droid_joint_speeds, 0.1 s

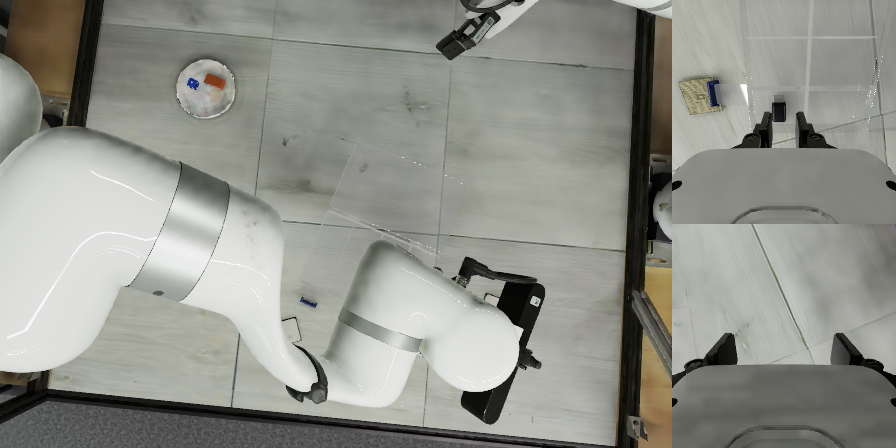R joints -9 7 -20 40 57 24 -55, 227 -133 86, -9 42 -90, 88 -39 -27, 89. L joints -15 53 -2 113 1 59 1, -188 -113 47, 0 0 -100, 96 -30 0, 23. Camera -123 13 708, 7 1 -100, 10 -100 0

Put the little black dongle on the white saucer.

[0.00, 0.00, 0.00, 0.00, 0.00, 0.00, 0.00, 0.00, 0.00, 0.10, 0.00, -0.05, 0.00, -0.17, -0.01, 0.74]
